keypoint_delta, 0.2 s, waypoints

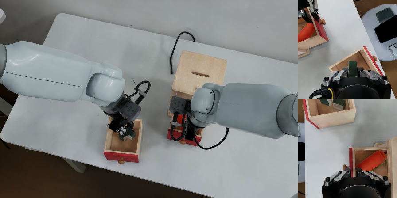R 117 1009 319, -12 99 3, 27 0 96, 13. L -63 965 314, 14 99 -10, -58 0 -81, 22. Camera 1094, 0 91 41, 100 0 0

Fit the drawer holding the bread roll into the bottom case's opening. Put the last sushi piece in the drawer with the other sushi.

R503500515501501505499501496 L500500500513500518487500482
